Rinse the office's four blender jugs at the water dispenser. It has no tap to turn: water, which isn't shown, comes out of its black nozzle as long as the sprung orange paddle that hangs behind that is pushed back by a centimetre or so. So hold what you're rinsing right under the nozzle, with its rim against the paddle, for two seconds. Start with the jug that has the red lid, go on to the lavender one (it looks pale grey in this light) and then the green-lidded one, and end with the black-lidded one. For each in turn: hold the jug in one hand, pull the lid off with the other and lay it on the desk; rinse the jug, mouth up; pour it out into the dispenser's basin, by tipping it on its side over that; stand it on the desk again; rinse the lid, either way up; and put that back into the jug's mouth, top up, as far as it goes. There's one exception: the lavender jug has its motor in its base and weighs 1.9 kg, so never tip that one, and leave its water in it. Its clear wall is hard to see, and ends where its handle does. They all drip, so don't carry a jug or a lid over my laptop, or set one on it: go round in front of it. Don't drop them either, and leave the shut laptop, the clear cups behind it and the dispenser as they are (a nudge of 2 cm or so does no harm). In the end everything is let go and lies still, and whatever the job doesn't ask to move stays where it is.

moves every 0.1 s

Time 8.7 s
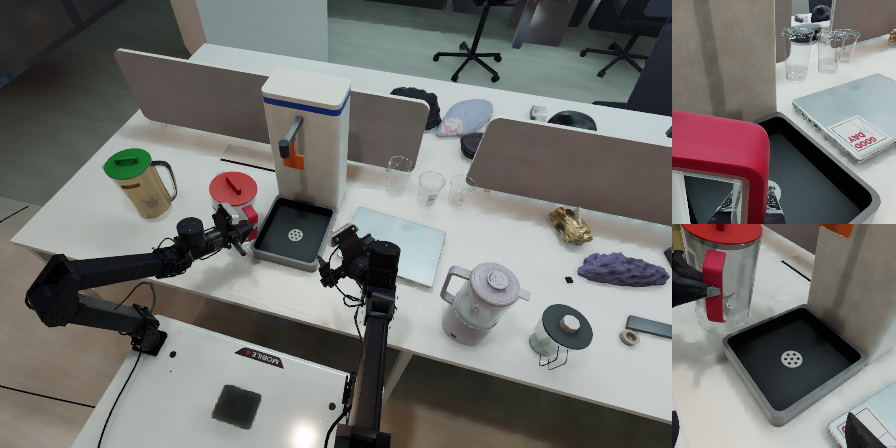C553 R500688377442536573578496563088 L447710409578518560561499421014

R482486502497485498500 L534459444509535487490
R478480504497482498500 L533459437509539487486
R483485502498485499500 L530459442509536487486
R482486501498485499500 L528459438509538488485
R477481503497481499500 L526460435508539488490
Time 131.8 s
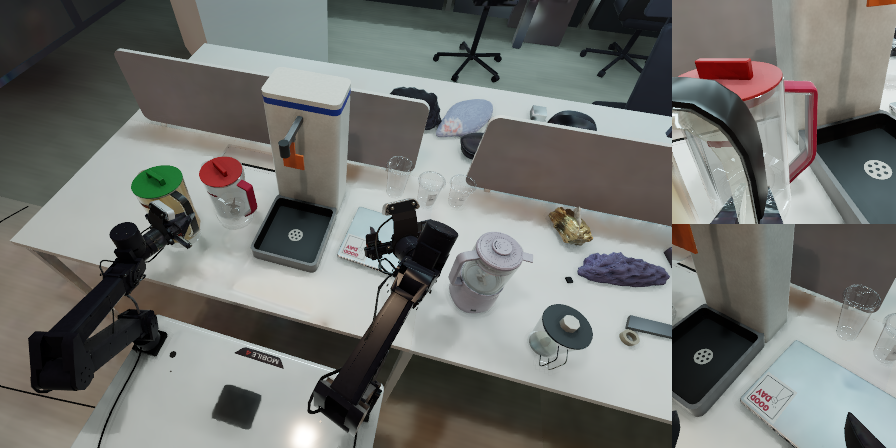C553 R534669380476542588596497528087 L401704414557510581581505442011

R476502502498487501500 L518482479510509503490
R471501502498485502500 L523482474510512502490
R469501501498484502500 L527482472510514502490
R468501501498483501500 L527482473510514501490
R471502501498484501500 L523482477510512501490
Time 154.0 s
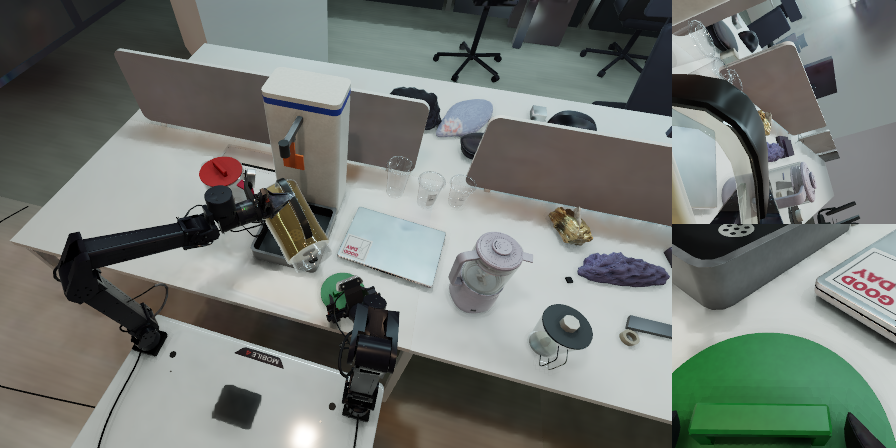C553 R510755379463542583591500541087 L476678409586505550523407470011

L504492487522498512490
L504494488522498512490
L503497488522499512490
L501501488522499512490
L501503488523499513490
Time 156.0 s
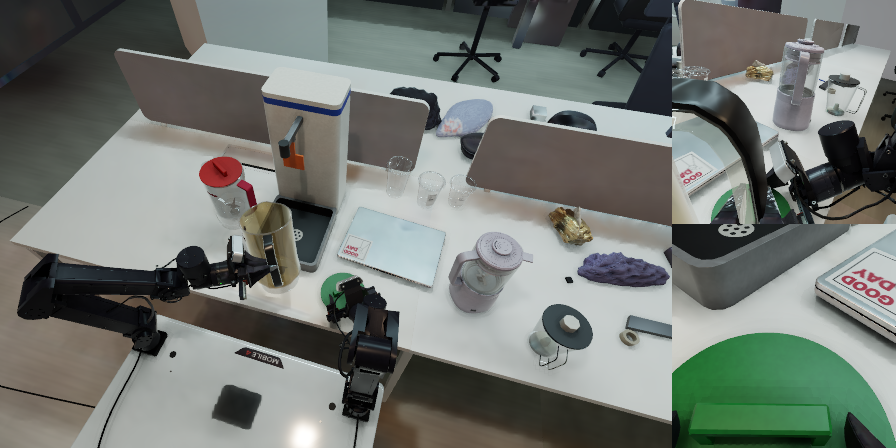C553 R510755379463542583591500541087 L466697366598502519519486403011

L492512476518509502490
L491515475520510502490
L492513480518508501490
L494517484517508501490
L494519487517507500490
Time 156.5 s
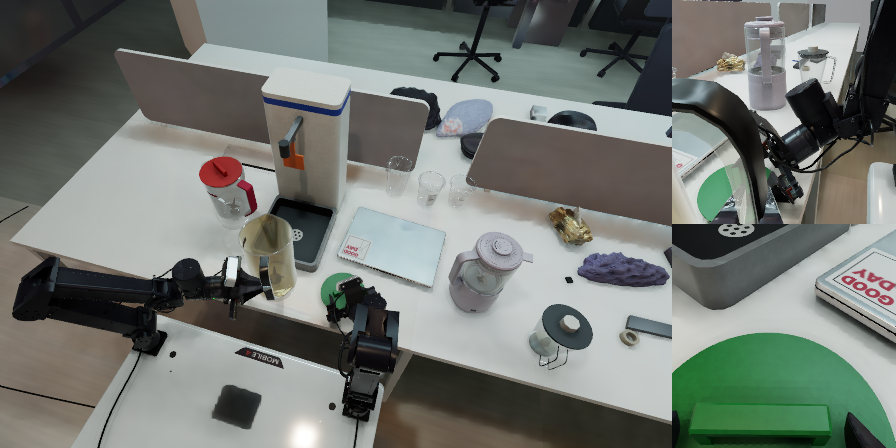C553 R510755379463542583591500541087 L463706357600504506506502400011

L496513490514505499490
L499513496511502499490
L501511500509500497490
L500512500508500497490
L500505500508500497490
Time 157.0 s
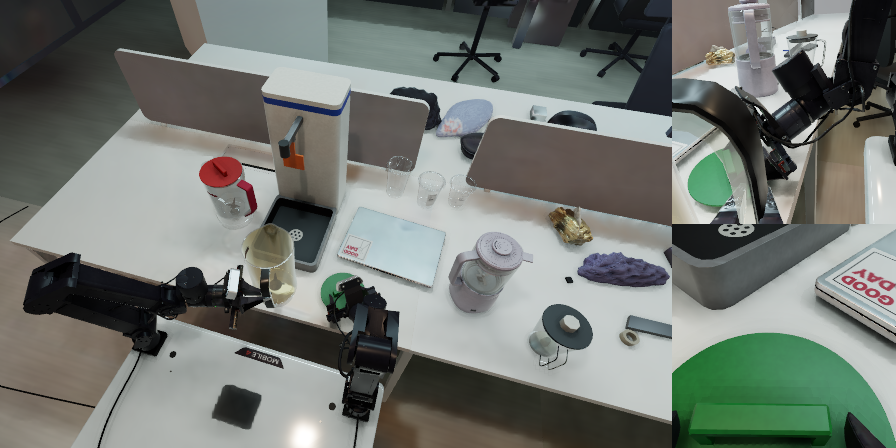C553 R510755379463542583591500541087 L462716355600506503502506400011

L500502501508500497490
L500502501508500497490
L500505500507500498490
L500505500507500498490
L499504501506500499490
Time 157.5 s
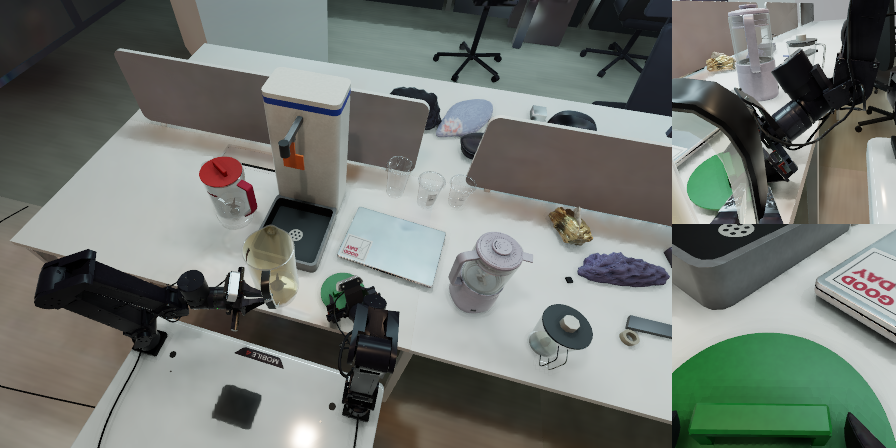C553 R510755379463542583591500541087 L462717355600502503502508400011

L499506501506500500490
L499508500506500501490
L499510500505500501490
L498510500505500502490
L498509500504500502490
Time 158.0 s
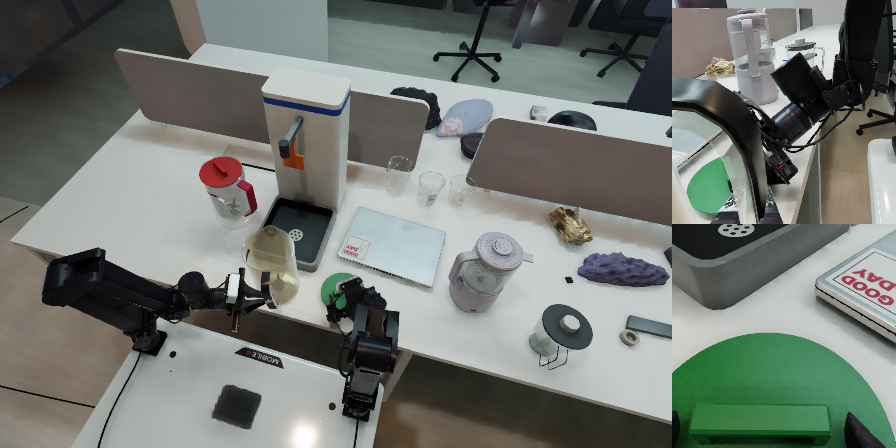C553 R510755379463542583591500541087 L463718354600500502502510401011

L498509500504500503490
L498508501504500503490
L498509501504500503490
L498509501504499503490
L499507501503499502490
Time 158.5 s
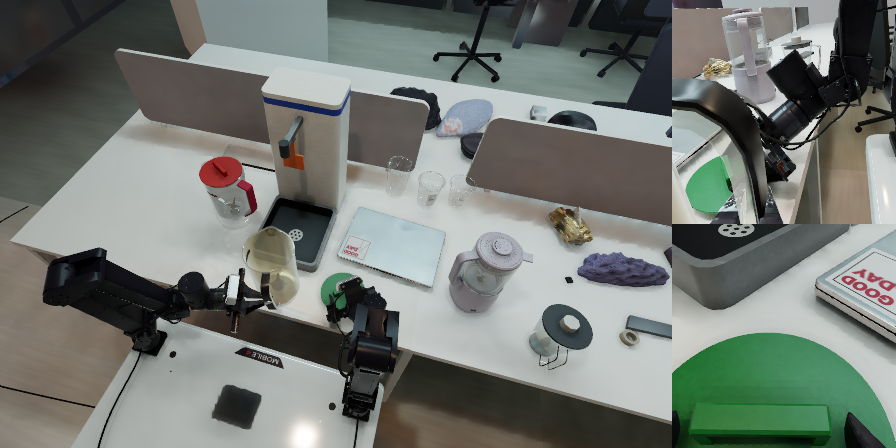C553 R510755379463542583591500541087 L462719354600501500500512401011

L499505502
L500504502
L500504502
L500503502
L499503501
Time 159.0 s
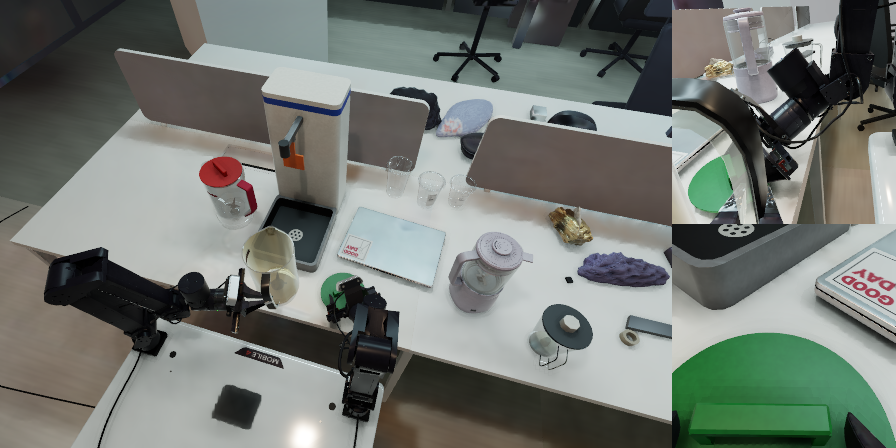C553 R510755379463542583591500541087 L462719354600501501501514401011

L500503501
L500503501
L500503501
L500502501
L500502501
L500502501
L500502500
L500502500
L500502500
L500502500
L500502500
L500502500
hold
R499500503 L500501500500500501526
R499499507499501500500 L500500501500500500526
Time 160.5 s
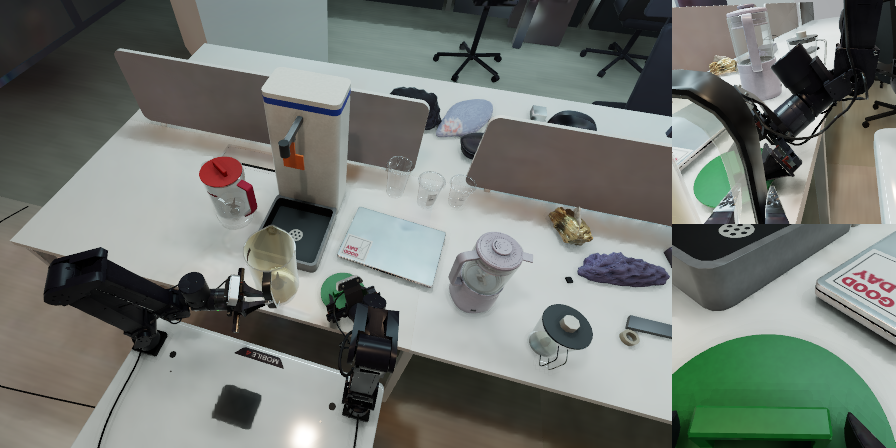C553 R510754380463542583591499541087 L462720355600503504503515401024

R499499505499501500460 L501499498499501499520
R500501501498501500460 L501492495499503497500
R500502499499500501460 L501490495500503496500
R500502499499500501460 L501491494499504496500
R500502499499500501460 L501491494499504496500
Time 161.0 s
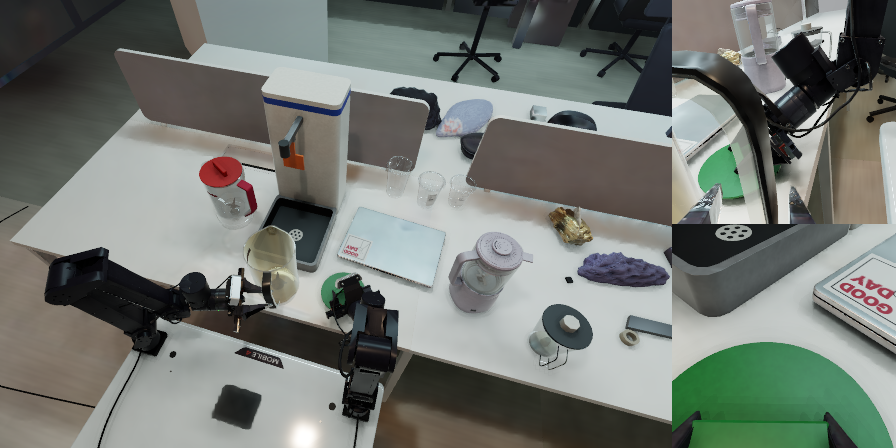C553 R509754381464543583591499541064 L462721356600504504504515401035

R499502499499500501460 L501492495499503497500
L500494497
L500496499
R500486499
R499471500
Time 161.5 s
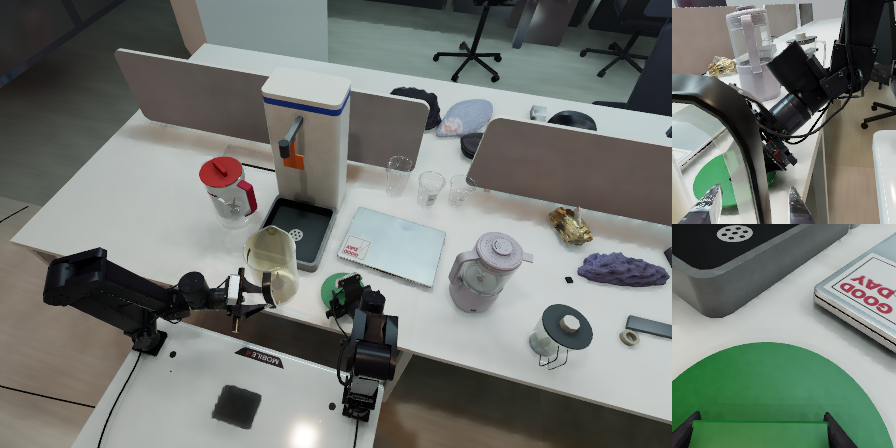C553 R509751381463543583591500540064 L462719355600502502502514401035

R499473501
R498474503500501500490
R496469504500502500490
R496460508503503499490
R496460507502504499490
